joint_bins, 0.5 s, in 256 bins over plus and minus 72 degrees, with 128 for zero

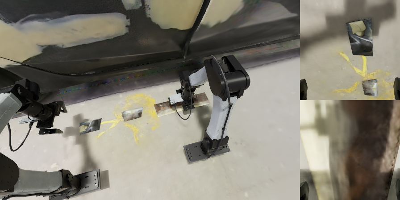R joints -2 120 52 -22 1 -92, 299 -320 19, 0 -1 -100, 100 1 0, 97. L joints 8 94 68 -68 7 -72, 271 326 206, -4 -13 -99, 98 -17 -1, 98. Camera -24 -20 822, 44 -11 -89, -25 -97 0

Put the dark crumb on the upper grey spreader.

128 128 128 128 128 128 255 128 128 128 128 128 128 255
